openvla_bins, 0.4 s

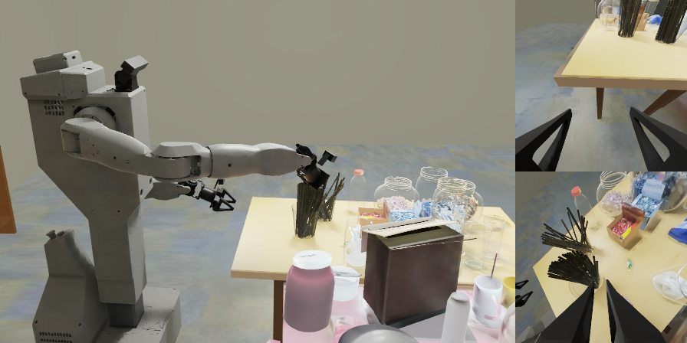R 227 54 1737, 41 47 78, 62 48 -62, 18. L -114 150 2174, 92 39 5, -8 32 -94, 89. Base. Camera 881, 0 -94 -34

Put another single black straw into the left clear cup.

128 143 148 129 124 131 54 128 128 128 128 128 128 253 128 128 128
